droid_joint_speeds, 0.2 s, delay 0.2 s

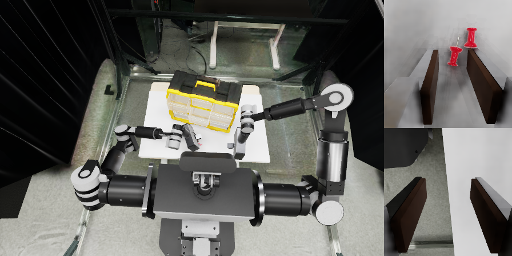R joints 37 95 -34 -107 125 50 2, 280 -181 122, 1 0 -100, 100 -8 1, 31. L joints 26 90 -10 -107 -55 88 -29, 369 27 16, 13 -35 -93, -94 -34 0, 20. Camera -146 35 1209, 46 2 -89, 6 -100 0

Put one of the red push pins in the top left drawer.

[0.00, 0.00, 0.00, 0.00, 0.00, 0.00, 0.00, 0.60, -0.01, -0.01, -0.01, -0.03, -0.01, 0.02, -0.02, 0.80]
